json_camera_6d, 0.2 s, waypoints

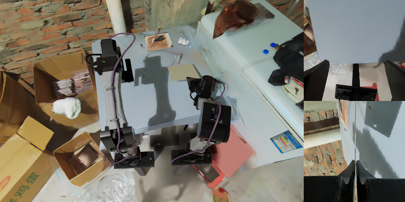R 218 -131 997, -4 -61 79, 9 78 62, 2. L -154 -91 804, -8 -3 100, 98 -17 7, 85. Camera 1639, -2 -48 -88
{"right": {"position": [0.218, -0.131, 0.997], "rotation": [0.995, -0.095, -0.023, 0.089, 0.783, 0.615], "gripper": 0.002}, "left": {"position": [-0.154, -0.091, 0.804], "rotation": [-0.163, -0.986, -0.041, 0.983, -0.166, 0.074], "gripper": 0.085}}

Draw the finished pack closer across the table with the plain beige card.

{"right": {"position": [0.202, -0.209, 1.004], "rotation": [0.991, 0.021, -0.128, 0.083, 0.655, 0.751], "gripper": 0.000}, "left": {"position": [-0.154, -0.091, 0.804], "rotation": [-0.165, -0.985, -0.044, 0.983, -0.168, 0.077], "gripper": 0.085}}
